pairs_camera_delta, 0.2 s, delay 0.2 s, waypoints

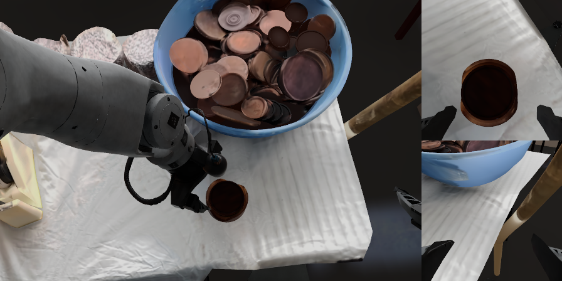R 374 72 678, -41 -39 82, 86 -45 22, 82. L 6 95 732, 40 49 78, -33 86 -38, 81. Camera 812, 0 -39 -92

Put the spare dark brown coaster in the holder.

done
